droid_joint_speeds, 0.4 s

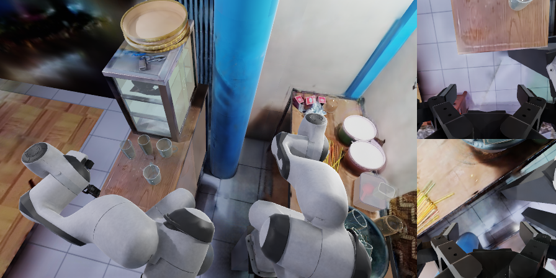R joints -19 -38 0 -163 -8 123 74, 283 -337 252, -8 -10 -99, -73 68 -1, 85. L joints 45 -46 26 -153 19 110 27, 91 538 335, 2 2 -100, -26 -97 -2, 85. Camera -199 47 1207, 54 3 -84, 5 -100 0

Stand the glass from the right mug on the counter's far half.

[-0.61, 0.14, -0.24, 0.14, -0.33, -0.14, 0.20, 0.00, 0.00, 0.00, 0.00, 0.00, 0.00, 0.00, 0.00, 0.00]
